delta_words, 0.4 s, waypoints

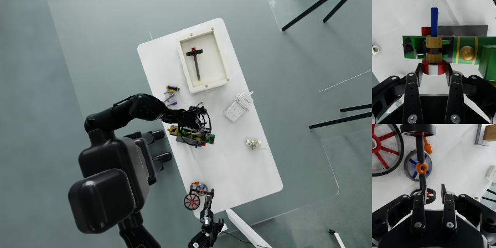R 132 1325 -383, 12 79 61, 16 -62 77, 31. L 75 1202 7, 21 96 -18, -95 25 21, 42. Camera 1414, 0 100 4, 100 0 0

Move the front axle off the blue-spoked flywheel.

R left 2 down 54 away 1 tipnear 1 ccw 1 close 1 L right 0 close 42
